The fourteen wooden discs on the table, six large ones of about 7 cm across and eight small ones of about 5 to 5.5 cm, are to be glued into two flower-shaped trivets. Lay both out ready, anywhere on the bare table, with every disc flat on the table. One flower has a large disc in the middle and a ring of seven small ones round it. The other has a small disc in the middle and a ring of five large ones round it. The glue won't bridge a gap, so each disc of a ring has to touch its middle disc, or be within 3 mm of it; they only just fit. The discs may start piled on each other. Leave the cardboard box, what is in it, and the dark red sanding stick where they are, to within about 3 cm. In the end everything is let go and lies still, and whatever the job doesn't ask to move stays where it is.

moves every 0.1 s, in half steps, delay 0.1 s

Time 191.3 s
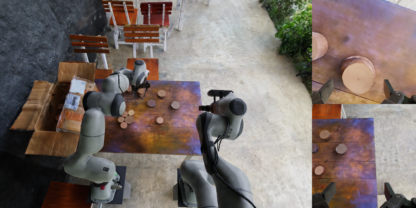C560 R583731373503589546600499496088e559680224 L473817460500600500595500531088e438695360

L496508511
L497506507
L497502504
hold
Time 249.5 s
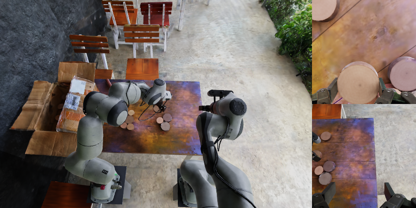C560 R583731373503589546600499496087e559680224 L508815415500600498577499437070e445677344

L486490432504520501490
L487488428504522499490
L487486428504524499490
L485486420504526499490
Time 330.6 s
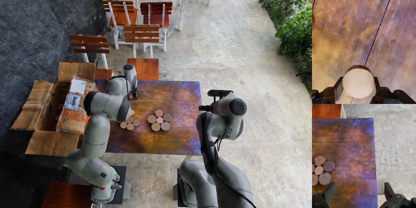C560 R583731373503589546600499496087e559680224 L459816445501600498467502594055e446684349

L519480400504490501490
L522480394504490501490
L522480392504488501490
L526480385504488501490
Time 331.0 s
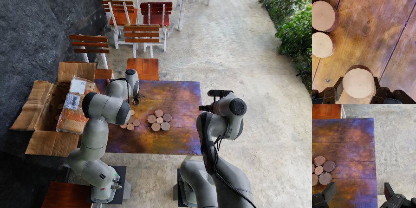C560 R583731373503589546600499496087e559680224 L463815434501600498463502593055e447678343

L519480400504490501490
L519482398504490501490
L520482396504490501490
L520484394504490501490
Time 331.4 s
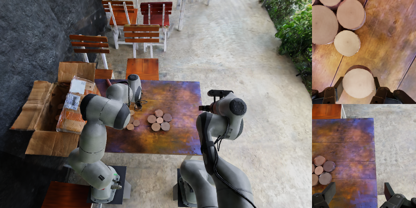C560 R583731373503589546600499496087e559680224 L469815422501600498459502591055e448673336

L513484411506492501490
L507496422506494501490
L500506437506494503490
L496514444504494503490
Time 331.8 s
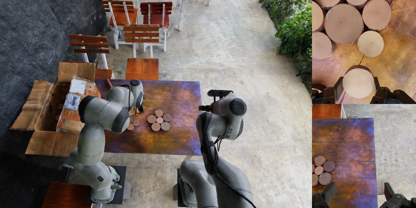C560 R583731373503589546600499496087e559680224 L472816413501600498456502590055e448670332

L496512455504496501490
L493510462
L489510470
L489512471
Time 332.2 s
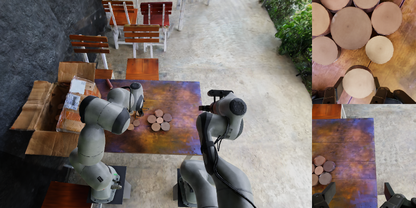C560 R583731373503589546600499496087e559680224 L471819410500600498456501590055e449670332

L491514472
L493510474
L492510476
L490512476
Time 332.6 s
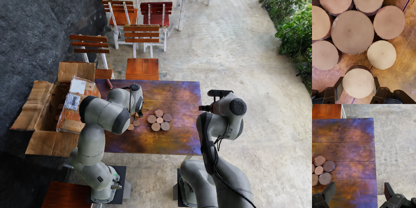C560 R583731373503589546600499496087e559680224 L470820408499600499455501589055e449670332

L488512477
L490510478
L494508480
L497504481
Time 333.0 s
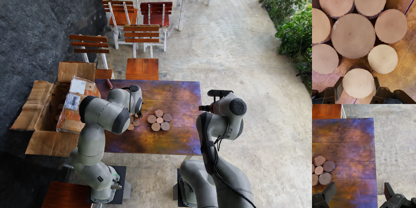C560 R583731373503589546600499496087e559680224 L468821408499600499454501589055e449670332

L499504484
L499502484
L499502484
L497502483
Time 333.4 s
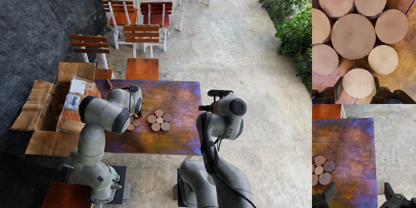C560 R583731373503589546600499496087e559680224 L468822407499600499454500589055e448670332

L499498485
L500494492
L501490496
L501490496
